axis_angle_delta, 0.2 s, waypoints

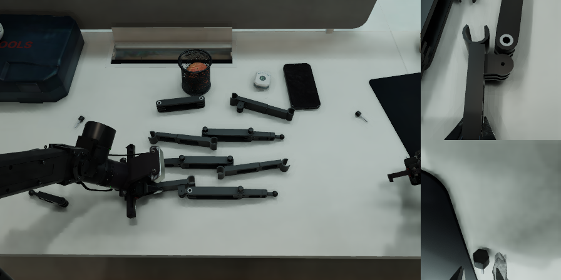R 384 -471 22, 40 -16 -90, -19 95 -25, 19. L 305 134 22, 13 -68 -73, -98 -18 0, 11. Camera 11 -12 724, 52 4 -85, 6 -100 -1

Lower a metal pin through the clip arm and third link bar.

right position: 0.3 -0.1 -0.9; rotation: -0.49 -0.87 0.04 0.7; gripper: 1.6
left position: 0.1 -0.5 0.0; rotation: 0.14 -0.56 0.82 0.3; gripper: 0.0
